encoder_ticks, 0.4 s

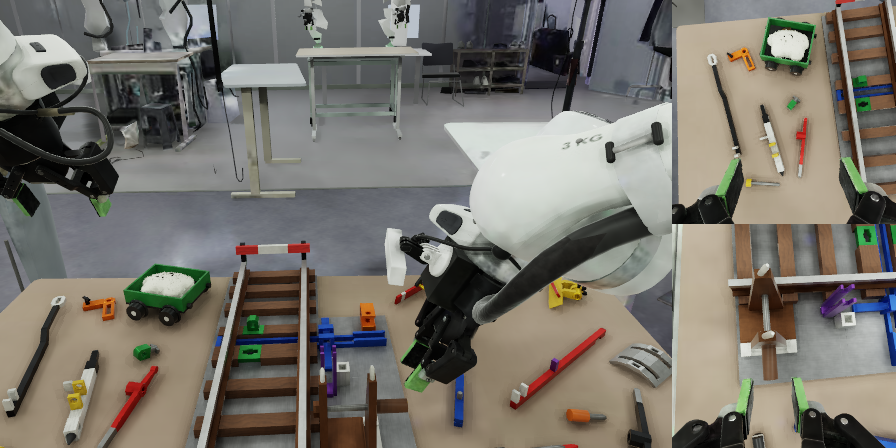R joints 43 -23 -14 -150 27 138 -77, 364 -124 133, 0 47 -88, 100 0 0, 33. L joints -6 -39 -7 -139 1 128 -10, 452 304 309, 45 0 -89, -1 -100 0, 82. Camera -108 -34 557, 90 1 -43, 1 -100 -1
2537,1782,1890,343,2358,3622,1167,33,1977,1601,1967,462,2064,3499,1929,82

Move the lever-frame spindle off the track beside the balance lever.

2562,1797,1870,340,2388,3635,1100,33,1977,1601,1967,462,2064,3499,1929,82
